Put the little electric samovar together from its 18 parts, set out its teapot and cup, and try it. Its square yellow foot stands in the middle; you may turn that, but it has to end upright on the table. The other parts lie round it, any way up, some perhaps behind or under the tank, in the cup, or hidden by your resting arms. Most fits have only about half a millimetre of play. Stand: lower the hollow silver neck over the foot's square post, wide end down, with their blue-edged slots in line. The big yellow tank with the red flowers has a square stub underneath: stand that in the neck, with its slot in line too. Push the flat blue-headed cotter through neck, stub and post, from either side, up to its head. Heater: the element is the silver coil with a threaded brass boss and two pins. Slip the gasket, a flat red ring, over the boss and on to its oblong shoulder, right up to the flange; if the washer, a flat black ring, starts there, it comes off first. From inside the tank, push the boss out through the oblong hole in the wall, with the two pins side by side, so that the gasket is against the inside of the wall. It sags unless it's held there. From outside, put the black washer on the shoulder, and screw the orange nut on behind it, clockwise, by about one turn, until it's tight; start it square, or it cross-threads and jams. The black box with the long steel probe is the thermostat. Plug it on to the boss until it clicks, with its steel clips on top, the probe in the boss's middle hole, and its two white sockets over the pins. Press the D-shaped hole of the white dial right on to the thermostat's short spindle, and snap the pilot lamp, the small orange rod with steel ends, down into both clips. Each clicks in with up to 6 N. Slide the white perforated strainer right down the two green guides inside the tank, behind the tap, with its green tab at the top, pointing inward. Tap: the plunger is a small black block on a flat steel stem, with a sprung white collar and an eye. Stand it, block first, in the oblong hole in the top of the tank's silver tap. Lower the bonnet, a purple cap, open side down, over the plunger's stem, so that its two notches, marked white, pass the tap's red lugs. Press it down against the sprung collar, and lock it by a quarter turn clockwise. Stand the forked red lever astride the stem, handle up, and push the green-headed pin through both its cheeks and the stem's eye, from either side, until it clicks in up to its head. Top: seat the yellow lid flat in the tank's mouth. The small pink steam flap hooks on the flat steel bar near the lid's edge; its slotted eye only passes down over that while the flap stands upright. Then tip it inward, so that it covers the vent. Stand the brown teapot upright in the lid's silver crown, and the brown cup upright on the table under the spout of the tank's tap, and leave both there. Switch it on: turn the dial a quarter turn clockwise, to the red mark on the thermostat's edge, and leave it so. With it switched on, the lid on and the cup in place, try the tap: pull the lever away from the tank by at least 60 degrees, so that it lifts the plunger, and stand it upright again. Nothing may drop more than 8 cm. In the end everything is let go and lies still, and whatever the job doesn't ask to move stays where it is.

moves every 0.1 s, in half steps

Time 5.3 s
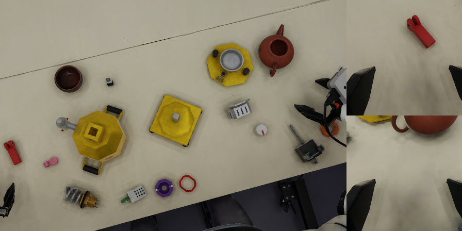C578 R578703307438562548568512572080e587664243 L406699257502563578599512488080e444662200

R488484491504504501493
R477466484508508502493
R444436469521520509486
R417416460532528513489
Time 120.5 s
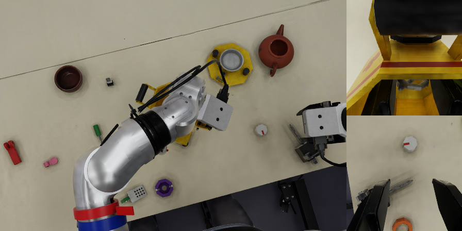C578 R571690285454589504487488598047e594630241 L507687290499600500464500407033e478629258

R627534511499480422500
R623536510499480424500
R600532511500486438500
R582524509500490453500
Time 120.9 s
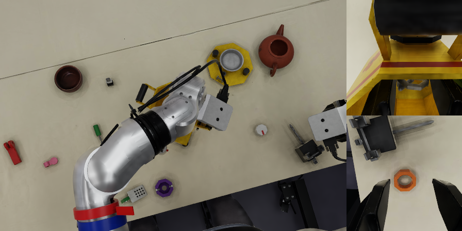C578 R587696286491600500470497595047e594633243 L507687290499600500464500407033e478629258

R552514504500498473500
R530504503499502485500
R516500502499504494500
R512500503
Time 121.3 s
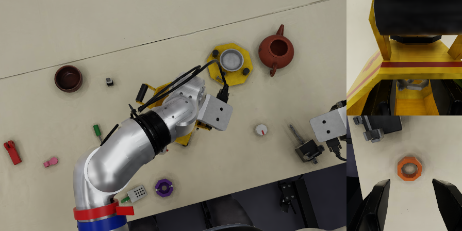C578 R591697286498600500468500595047e594635243 L507687290499600500464500407033e478629258

R512500501
R512498503
R510498502
R506498501
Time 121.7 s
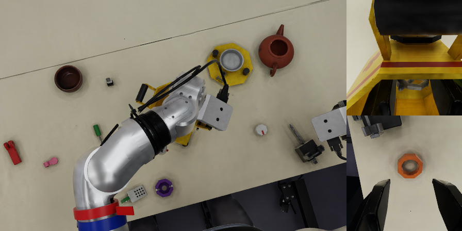C578 R592697287499600500469500595047e594635243 L507687290499600500464500407033e478629258

hold
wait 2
R502510500
R502520500
R502532502
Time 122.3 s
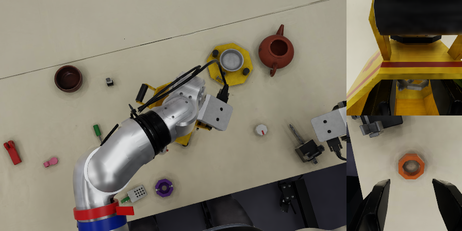C578 R592700286500600499470500595047e594636244 L507687290499600500464500407033e478629258

R502534502
R502532502
R503518503
R502516502
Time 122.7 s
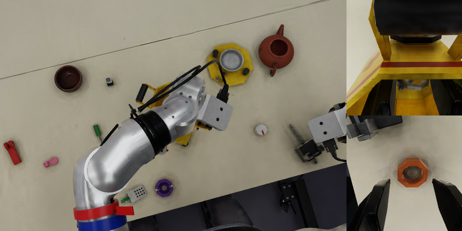C578 R593704287500600499470501595047e594640245 L507687290499600500464500407033e478629258

R500516502
R498518502
R498516502
R498516502
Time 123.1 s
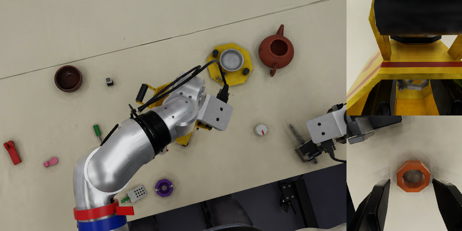C578 R593707287500600499470501595047e594641245 L507687290499600500464500407033e478629258

R500516502
R500512502
R498506500
R496502499
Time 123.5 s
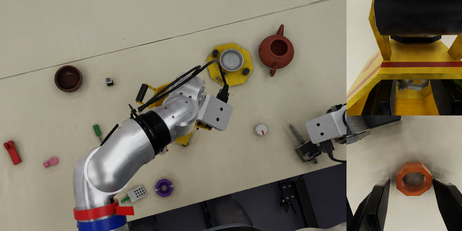C578 R593709287500600500470500595047e594642245 L507687290499600500464500407033e478629258

R496502501502498500460
R498502500502500500460
R498502500500500500465
R500502498500500500465
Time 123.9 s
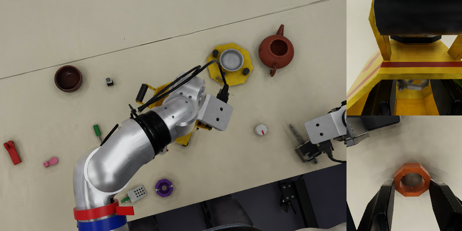C578 R593709287500600500470500595036e594642245 L507687290499600500464500407033e478629258

R498502498500500500465
hold
hold
hold
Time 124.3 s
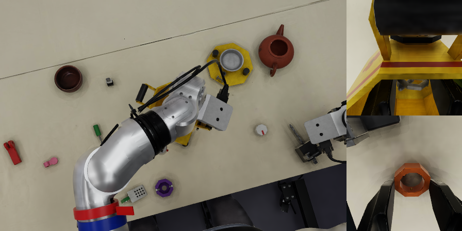C578 R593709287500600501470499595036e594642245 L507687290499600500464500407033e478629258

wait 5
R500492498
R500482500
R492462500503496503490
R481444504510494509490
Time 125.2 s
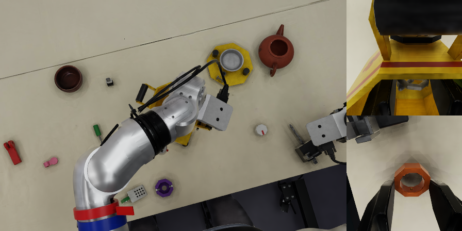C578 R593705286501600501469500595036e594638244 L507687290499600500464500407033e478629258

R449438507528482521490
R420440508542472532490
R394448507552464543490
R379454507557460548490
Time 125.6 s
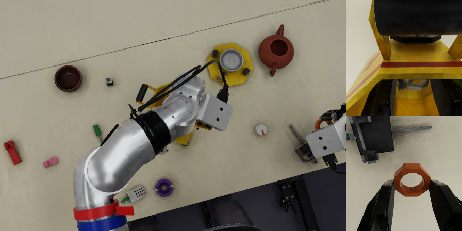C578 R582695287483595524456470585035e592624240 L507687290499600500464500407033e478629258

R379464499556460550490
R386466495555460545490
R394472490554460543490
R397472493556460542490
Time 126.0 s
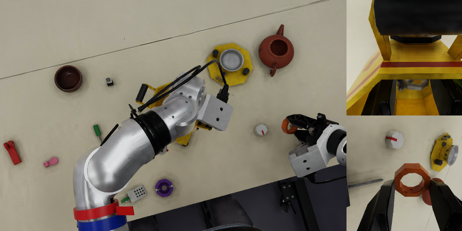C578 R561689286450573546453432556035e591621239 L507687290499600500464500407033e478629258

R399476493559458540490
R399476493561458539490
R401478494561458539490
R401480494561460539490
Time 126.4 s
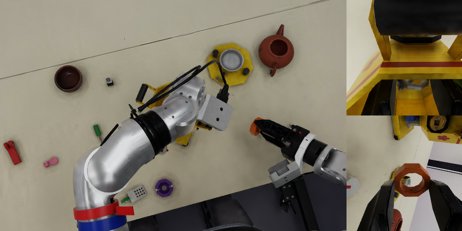C578 R542686285422538550466407518035e594633241 L507687290499600500464500407033e478629258

R405486495561460537490
R411492494560462532490
R431498495548470523490
R452504495537478517490
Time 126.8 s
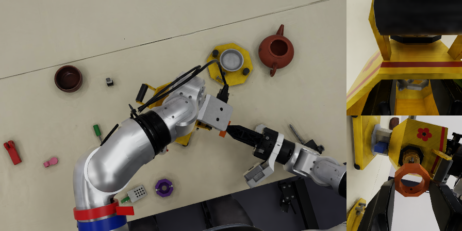C578 R527685283408505540487402482035e593651243 L507687290499600500464500407033e478629258

R478502497521488507490
R492500500510494502490
R498496500
R498496502
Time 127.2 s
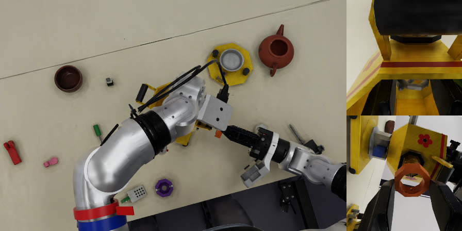C578 R526685283407501537489403476035e592654244 L507687290499600500464500407033e478629258

R496494499
R496494499
R496496499
R496496499
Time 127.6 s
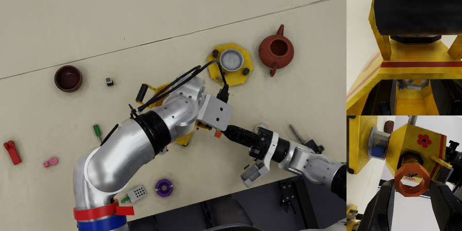C578 R526685283407501537489404476035e592654244 L507687290499600500464500407033e478629258

hold
hold
hold
hold
R495500503
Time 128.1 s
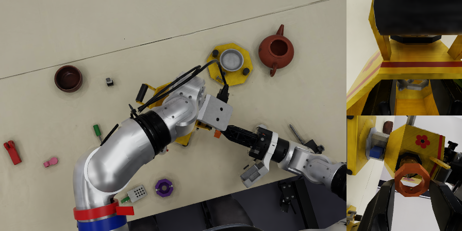C578 R525685283407500536490404475035e592654244 L507687290499600500464500407033e478629258

R490502506
R490502506
R490504506
R490504508
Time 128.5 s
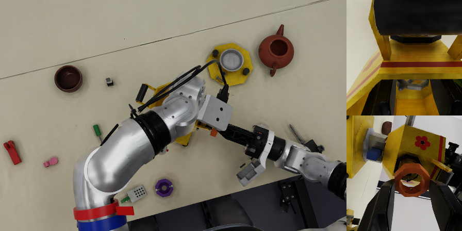C578 R523684284407500536491404475035e591655245 L507687290499600500464500407033e478629258

R490504506
R497504503
R502504502
R502502502
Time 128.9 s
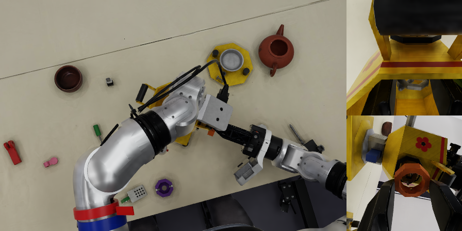C578 R522685284407500536490404475035e591656245 L507687290499600500464500407033e478629258

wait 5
R497500503
R495500503
R493500505
R491500504
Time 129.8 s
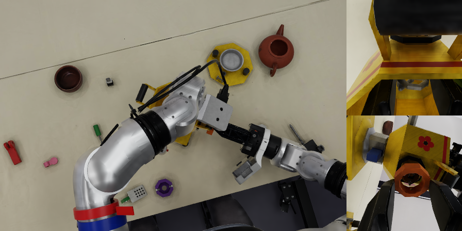C578 R521685285407501536490404475035e590656246 L507687290499600500464500407033e478629258

R489500504
R489500504
R488500506
R488498506
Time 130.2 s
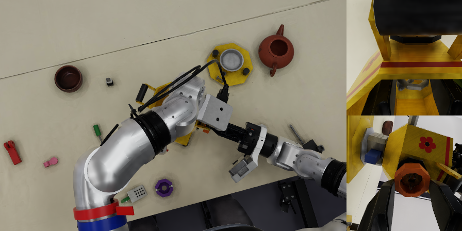C578 R519685286407500537490404475035e589657246 L507687290499600500464500407033e478629258

R487498503
R489500504
R491500502
R496500501
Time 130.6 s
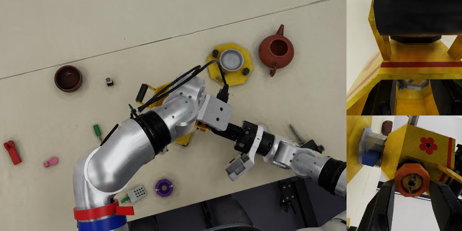C578 R518685287407500537490404475035e589658247 L507687290499600500464500407033e478629258

R500500500
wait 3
R500500500475500511490
R498500500450500519490
R498502500430500527490
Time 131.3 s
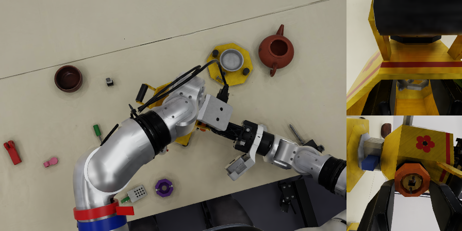C578 R518685287407500536496400491036e588658248 L507687290499600500464500407033e478629258

R498502500426498528490
R498500500423498530490
R498500500423498530490
R498500500425500530490
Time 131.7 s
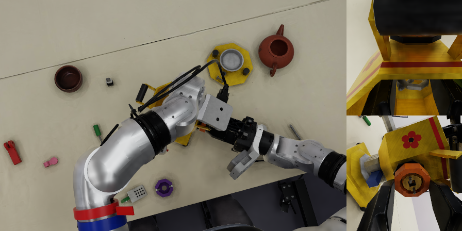C578 R518685287406500535513407535036e588658249 L507687290499600500464500407033e478629258

R498500500425500530490
R498500500425500530490
R498500500425498530490
R498500500425498530490
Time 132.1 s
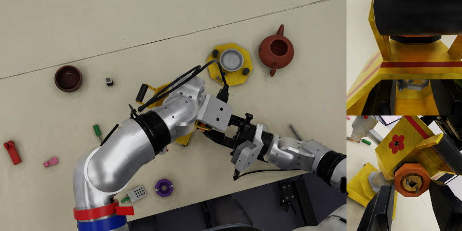C578 R518685287406499535526434570036e587659250 L507687290499600500464500407033e478629258

R498500498425498530490
R498500500425500530490e499508494
R498500500425500530490e502508492
R498498500425500530490
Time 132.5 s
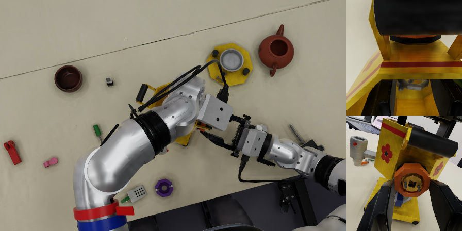C578 R518686287406498534533470589036e586660249 L507687290499600500464500407033e478629258

R498498500426500528490
R498498500425500530490
R498498500425498530490
R498498500425498530490
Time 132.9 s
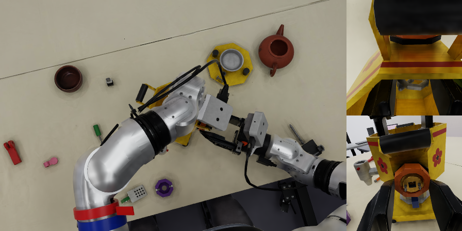C578 R517686286406498535533523591036e587659249 L507687290499600500464500407033e478629258

R498498500426498528490
R498498500441500524490
R498498500457500517490
R498498500469500511490
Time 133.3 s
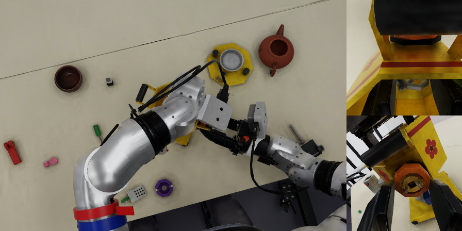C578 R517686286407497536529553580036e587658249 L507687290499600500464500407033e478629258

R498498500473498510490
R498498500473498510490
R498498500473498512490e505506489
R498498500482500508490e505508489
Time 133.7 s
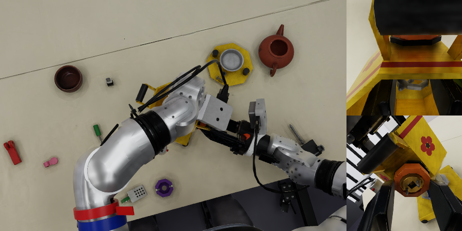C578 R517686286407497536524568569036e588658249 L507687290499600500464500407033e478629258

R498496500491500504490
hold
hold
hold
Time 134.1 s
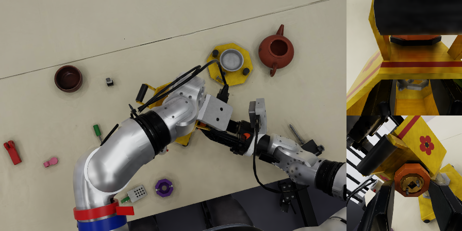C578 R517686286407497536524569568036e588658248 L507687290499600500464500407033e478629258

hold
R498498500500500502514
R498498500500500502510
R500498500500500500508
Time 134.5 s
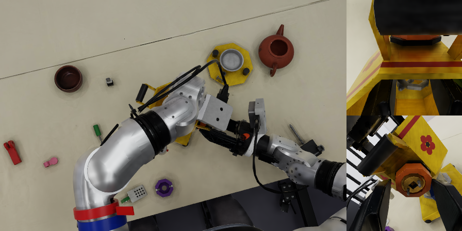C578 R517686286407497536524570567045e588658248 L507687290499600500464500407033e478629258

hold
hold
hold
R502502502536502486500
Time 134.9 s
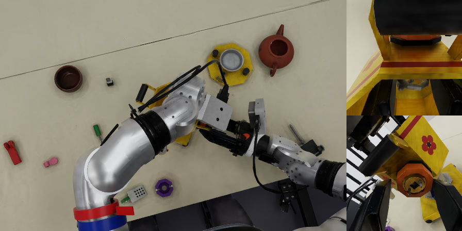C578 R517685286407497536524569569045e588658248 L507687290499600500464500407033e478629258

R502502502572502471500
R498502498599500461500
R497502493604500458500
R497502493604500458500
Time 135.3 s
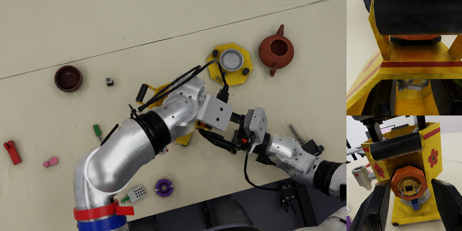C578 R517685288407498537536517592045e587660248 L507687290499600500464500407033e478629258

R498502491604500458500
R497502493604498458500
R497498493606498459500
R497502495604500458500e501510488
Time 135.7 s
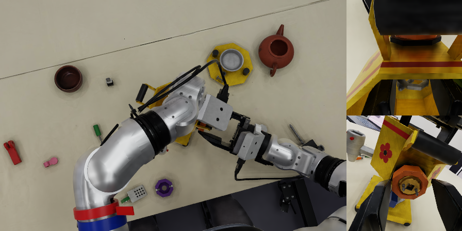C578 R517685287407499537533451581045e587661248 L507687290499600500464500407033e478629258

R497504495604500458500e503510486
R498498502606502459500
R496494501608500459500
R498498500607502461500
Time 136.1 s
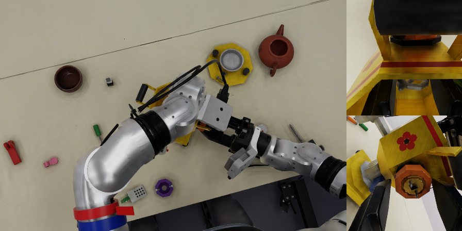C578 R517685287407500537518411542045e587662246 L507687290499600500464500407033e478629258

R500498500607502461500
R498496500569500475500
R496494499533498489500
R496496499509498498460
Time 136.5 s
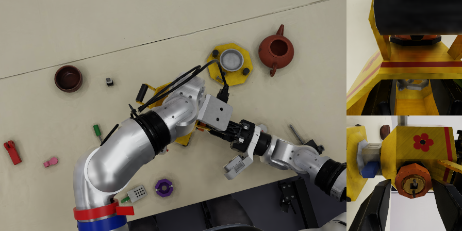C578 R517685287407499537501400499041e588662245 L507687290499600500464500407033e478629258

R498496500504500499460
R498500500502500498462
R498500498502500500462
R498500498502498500462
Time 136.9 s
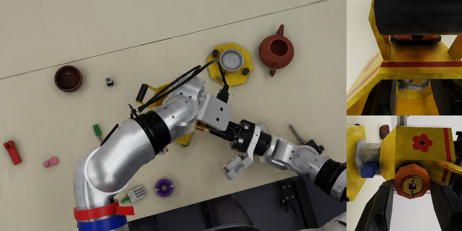C578 R517685287407499537501400498038e588662245 L507687290499600500464500407033e478629258

hold
hold
hold
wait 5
R498500500487500505490
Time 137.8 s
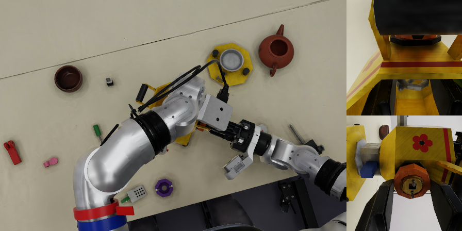C578 R517685287407498537501400497038e588662245 L507687290499600500464500407033e478629258

R498500500475500509490
R498500500466500513490
R498500500464500512490
R498500500464500514490
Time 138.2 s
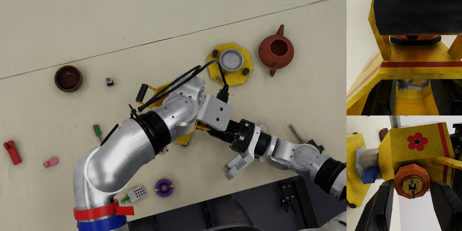C578 R517685287407498537506401511038e588662245 L507687290499600500464500407033e478629258

R498500500464498514490
R498500500464498514490
R498500500462498514490
R498500500462500514490
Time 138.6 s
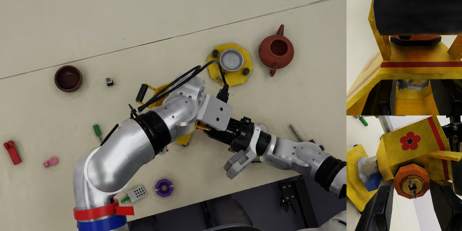C578 R517685287407499537515407534038e587662246 L507687290499600500464500407033e478629258

R498500500464500514490
R498500500464500514490
R498500500464500514490
R498500500464498514490
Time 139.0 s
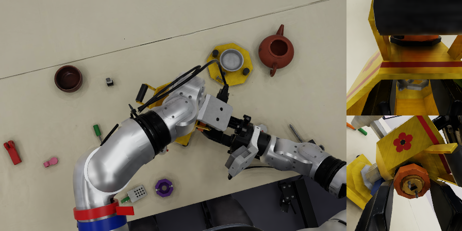C578 R517685287407499537522417552038e587662246 L507687290499600500464500407033e478629258

R498498500464498514490
R498498500464500514490
R498500500464500514490
R498498500464500514490
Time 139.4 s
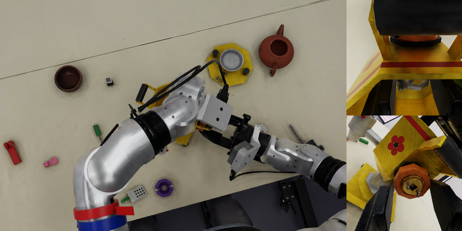C578 R517685287407499537528431567038e587662247 L507687290499600500464500407033e478629258

R498498500464498514490
R498498500464498514490
R498498500464498514490
R498498500464500514490
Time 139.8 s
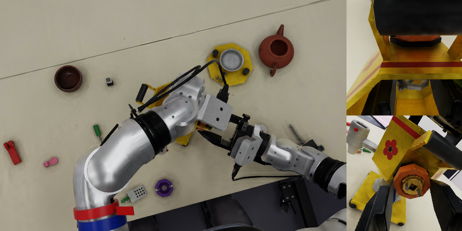C578 R517685287407499537532449580038e587662247 L507687290499600500464500407033e478629258

R498498500464500514490
R498498500464500514490
R500500500500500500490
R500500500500500500490
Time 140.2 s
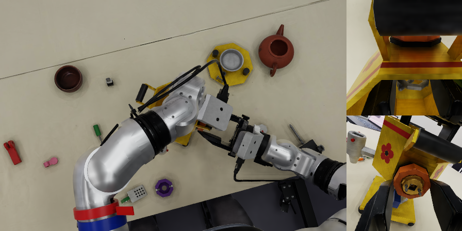C578 R517685287407500537534461586038e587662247 L507687290499600500464500407033e478629258

hold
hold
hold
R500500500489500504490
R500500500480498508490
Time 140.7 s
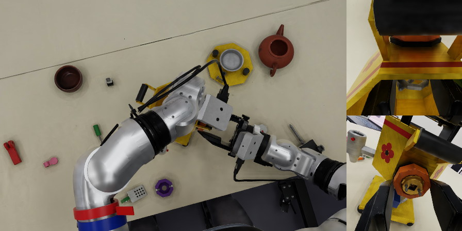C578 R517685287407500537534461585038e587662247 L507687290499600500464500407033e478629258

R500500500473500510490
R500500500471500512490
R500500500469500511490
R500500500500500500490
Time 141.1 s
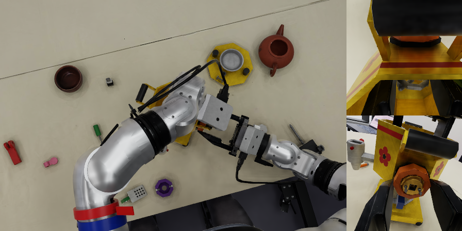C578 R517685287407500536535477591038e587662247 L507687290499600500464500407033e478629258

R500500500500500500490
hold
hold
hold
R500500500498500500514
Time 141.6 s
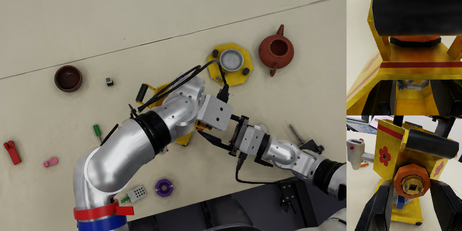C578 R517686287407500537536475590038e587662247 L507687290499600500464500407033e478629258

R500500500498500500510
R500500500500500500508
hold
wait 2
R511500498
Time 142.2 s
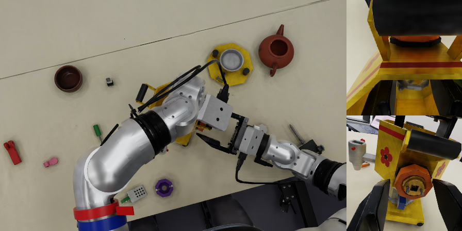C578 R516685287407500536535476591047e587661247 L507687290499600500464500407033e478629258

R520500494
R536496488
R547490482498502500500
R565466478492510498500
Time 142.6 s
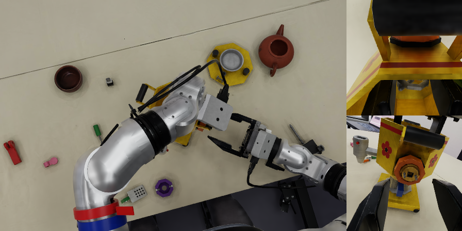C578 R524685285407502538536476590047e590656244 L507687290499600500464500407033e478629258

R572444471488516499500
R588434467482526498500
R596434465477534501500
R611458462474540498500
